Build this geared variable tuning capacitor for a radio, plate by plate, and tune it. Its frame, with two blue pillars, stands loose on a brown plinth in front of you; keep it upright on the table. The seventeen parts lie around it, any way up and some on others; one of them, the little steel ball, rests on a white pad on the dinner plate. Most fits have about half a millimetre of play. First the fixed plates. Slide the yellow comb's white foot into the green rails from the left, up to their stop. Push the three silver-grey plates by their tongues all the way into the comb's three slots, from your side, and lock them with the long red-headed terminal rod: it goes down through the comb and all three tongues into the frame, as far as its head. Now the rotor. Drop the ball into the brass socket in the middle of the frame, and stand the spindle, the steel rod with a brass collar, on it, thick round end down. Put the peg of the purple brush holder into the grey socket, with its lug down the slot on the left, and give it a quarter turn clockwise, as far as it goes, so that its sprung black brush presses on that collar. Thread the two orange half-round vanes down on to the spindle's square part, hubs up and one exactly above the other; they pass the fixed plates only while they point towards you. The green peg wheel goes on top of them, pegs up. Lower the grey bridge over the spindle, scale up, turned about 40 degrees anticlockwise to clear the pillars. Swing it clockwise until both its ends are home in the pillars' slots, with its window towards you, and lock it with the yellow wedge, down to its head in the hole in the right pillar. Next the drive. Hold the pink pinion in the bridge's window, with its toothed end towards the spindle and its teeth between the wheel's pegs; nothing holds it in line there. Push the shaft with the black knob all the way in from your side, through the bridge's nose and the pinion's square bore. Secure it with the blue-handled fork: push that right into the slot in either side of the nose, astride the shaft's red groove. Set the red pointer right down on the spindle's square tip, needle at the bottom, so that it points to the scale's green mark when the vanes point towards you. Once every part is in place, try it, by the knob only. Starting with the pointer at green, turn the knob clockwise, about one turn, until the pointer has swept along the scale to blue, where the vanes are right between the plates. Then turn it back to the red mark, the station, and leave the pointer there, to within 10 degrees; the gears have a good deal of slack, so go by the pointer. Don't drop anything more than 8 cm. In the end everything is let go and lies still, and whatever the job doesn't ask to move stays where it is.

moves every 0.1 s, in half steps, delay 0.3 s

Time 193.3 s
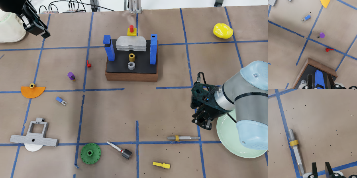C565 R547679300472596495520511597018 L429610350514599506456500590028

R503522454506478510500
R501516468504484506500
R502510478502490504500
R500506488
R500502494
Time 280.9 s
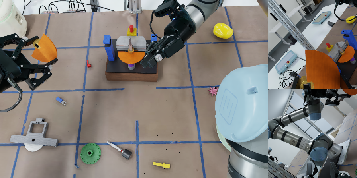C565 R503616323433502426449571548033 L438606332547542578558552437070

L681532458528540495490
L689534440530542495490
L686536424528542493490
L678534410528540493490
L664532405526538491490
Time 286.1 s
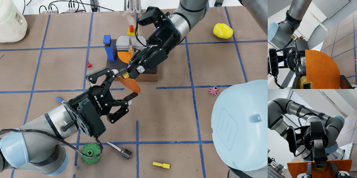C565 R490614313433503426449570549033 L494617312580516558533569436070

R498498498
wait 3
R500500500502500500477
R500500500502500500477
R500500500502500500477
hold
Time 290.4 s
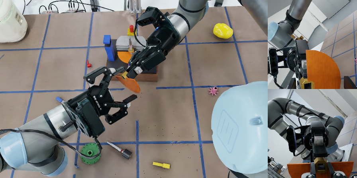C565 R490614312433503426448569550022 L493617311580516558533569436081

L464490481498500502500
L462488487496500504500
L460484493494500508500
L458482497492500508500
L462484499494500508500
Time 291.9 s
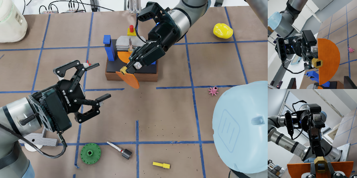C565 R489612315431506428452572551022 L477610310577529557526567430081

R499478536500508490490 L468478517492500512500
R499476540500510488490 L466478519492500512500
R499476542500510488490 L466476519490500512500
R499476544500510486490 L466476519490500512500
R499476544500510486490 L466476519490500512500
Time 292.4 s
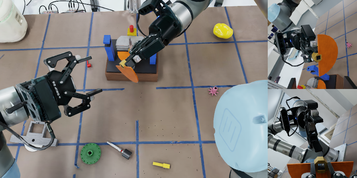C565 R489610319429509430457573553022 L472607313575536555522565427081

R499478544500510486490 L466476519490500512500
R499482542500512486490 L464476519490500514500
R499488538500512486490 L464476519490500514500
R501492536500512486490 L464476519490500514500
R501492532500512486490 L464476519490500514500
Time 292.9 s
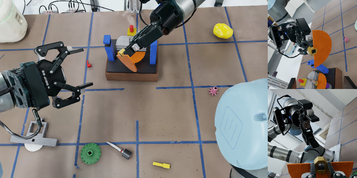C565 R489606325426514434465576555022 L467603316572544553517563424081

R501492530500512486490 L462476519490500514500
R501492530500512486490 L462474519490500514500
R501492530500512486490 L462474521490500514500
R501492526500510488490 L468478517490500512500
R500498522500510488490 L468480517490500512500
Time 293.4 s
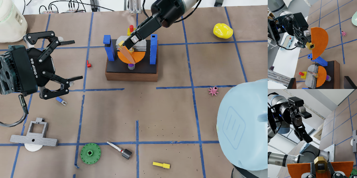C565 R489605330424519438474579556022 L461599319569552551513560421081

R500504518500510488490 L468480517490500512500
R500508514500510486490 L464478519490500512500
R500512514500510486490 L464476521490500512500
R500512512500512486490 L462476521490500512500
R500514512500512486490 L462476521490500514500
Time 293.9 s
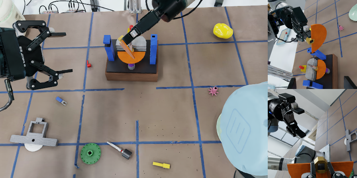C565 R488604334422524442483580557022 L456596321565559548509557418081

R500514512500512486490 L462476521490500514500
R500512510500510488490 L468480517492500512500
R500512512500510488490 L468478517492500512500
R500512512500510486490 L466478517490500512500
R502512512500510486490 L464478519490500512500
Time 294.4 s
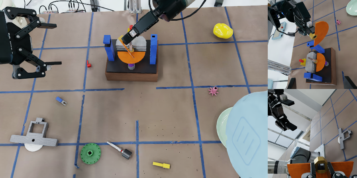C565 R488606336421530447492581558022 L451592324561565545505553415081

R502514512500512486490 L462476521490500512500
R502514512500512486490 L462476521490500512500
R502514512500512486490 L462476521490500514500
R500514512500512486490 L462476521490500514500
R500512510500510488490 L468480517490500512500
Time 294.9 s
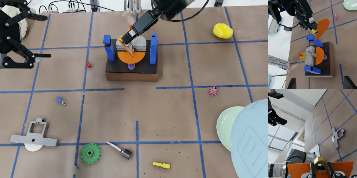C565 R488608337420536451501581558022 L446589327557571542502549413081

R500512510500510486490 L468478517490500512500
R500514510500510486490 L468478517490500512500
R500514510500510484490 L466478519490500512500
R500516512500510484490 L464476519490500512500
R500516512500512484490 L464476519490500514500
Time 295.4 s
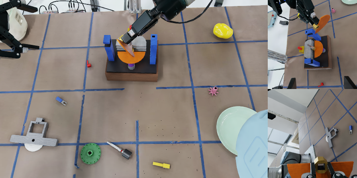C565 R488610339420541456510581558022 L441585330551577538499545411081

R500516512500512484490 L464476521490500514500
R500516512500512486490 L464476519490500514500
R500522516500516478490 L466478519490500512500
R500528522499522472490 L466478519490500512500
R500528522499522470490 L470480517492500510500
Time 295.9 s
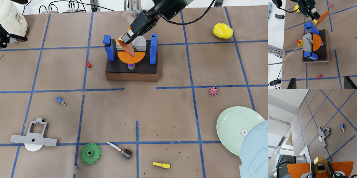C565 R488612341422548460520580557022 L435581333546582534496540409081

R501532526501526466490 L478486510494502508500
R501534528501528464490 L486492506496502504500
R501534528501526466490 L494496502
R501534528499528464490
R501536530499530464490
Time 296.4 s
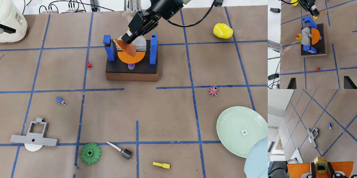C565 R488616344425558468536576554022 L431578336541586531494536407081

R501534528499528466490
R501536530499528464490
R501536530499530462490
R501534528499528466490
R501536528499528464490
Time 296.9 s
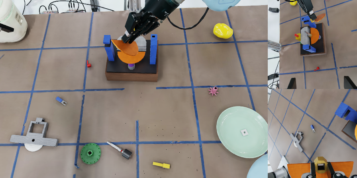C565 R488621349434572478557567547022 L430578336541586530493535407081

R501538530499528464490
R501536528499526466490
R501536530501528464490
R501538532501530462490
R501536530501528464490
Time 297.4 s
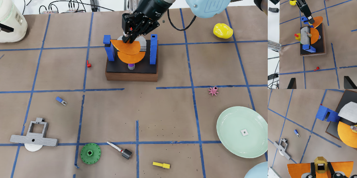C565 R488626353446583487575555537022 L430578336541586530493535407081

R501536530499528464490
R501534528499526466490
R501532526499524468490
R500528522499520474490
R502526520499518476490
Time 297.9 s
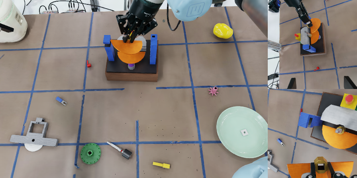C565 R489631357461592494589539525022 L430578336541586530493535407081

R502524520499518476490
R502524518500518478490
R500522516500516478490
R500522516500516480490
R500518512500512484490
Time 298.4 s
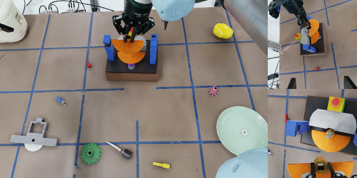C565 R489635360474597497595526515022 L430578336541586530493535407081

R500516512500510486490
R500516510500510486490
R500514510500510486490
R502514510500510488490
R502514508500508488490
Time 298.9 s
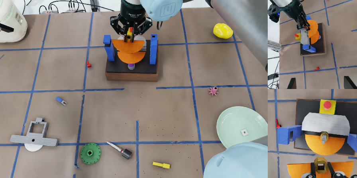C565 R489638363483599499598517507022 L430578336541586530493535407081

R502514508500508490490
R500512506500506490490
R500512506500506492490
R500510506498506492490
R500510506498506492490
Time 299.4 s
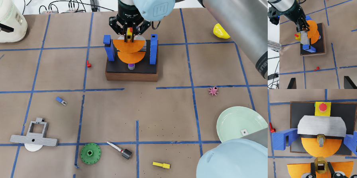C565 R489639364489599500599511503022 L430578336541586530493535407081

R500510506498506492490
R500508504500504494490
R500510504500504494490
R500510504500504494490
R500510506500504494490
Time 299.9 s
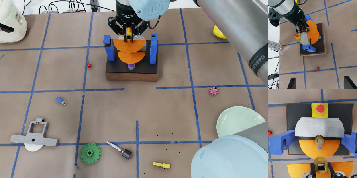C565 R489640365493600500600507499022 L430578336541586530493535407081

R500510506500506492490
R502510506500506492490
R502510504500506492490
R502508504498504494490
R500506502
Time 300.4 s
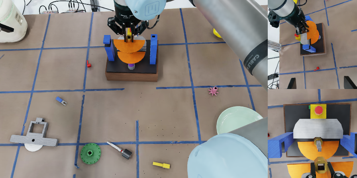C565 R489641366496600500600504497022 L430578336541586530493535407081

R500504502
R500504500
hold
hold
hold
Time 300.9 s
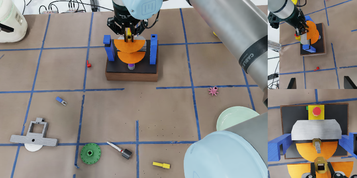C565 R489642366499600500600501495022 L430578336541586530493535407081

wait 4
R500500506
R500502512
R500504520502498500490
R501504526
R503510524
R502516520
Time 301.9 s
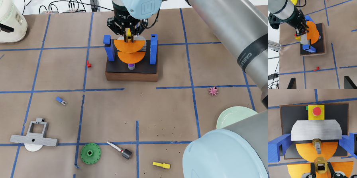C565 R489643366500600499600500495022 L430578336541586530493535407081

R502522514
R502526510
R502522506
R502526502
R502526502
